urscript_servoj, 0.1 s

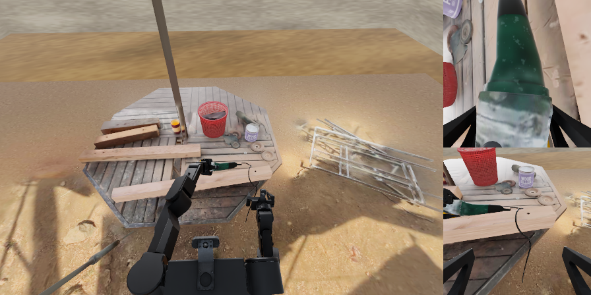R joints -8 14 -7 -134 -14 -5 74, 402 -265 264, 93 0 -37, -1 -100 -1, 99. L joints 72 7 -61 8 -21 -38 11, 709 3 89, 53 -45 -72, -80 3 -60, 70. Camera -78 -49 1243, 64 -2 -77, -3 -100 0
servoj([-0.1309, 0.2381, -0.1216, -2.3357, -0.2458, -0.0932, 1.2850]) # right
rq_move(2) # right
servoj([1.2541, 0.1245, -1.0695, 0.1366, -0.3686, -0.6569, 0.1927]) # left
rq_move(76) # left

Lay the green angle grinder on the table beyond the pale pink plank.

rq_move(3) # right
servoj([1.2699, 0.1370, -1.0791, 0.1029, -0.3607, -0.6473, 0.2058]) # left
rq_move(34) # left
